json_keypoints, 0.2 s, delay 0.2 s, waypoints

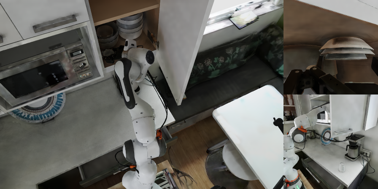R 729 -101 589, 78 45 -44, -49 87 1, 81. Camera -164 77 1529, 48 -22 -85, -41 -91 0
{"arm": {"points": [635.1, -155.1, 640.9, 753.8, -145.3, 588.1, 703.9, -57.3, 589.2]}}

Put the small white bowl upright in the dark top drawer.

{"arm": {"points": [645.3, -150.9, 639.0, 765.5, -142.9, 589.7, 717.1, -54.5, 589.0]}}
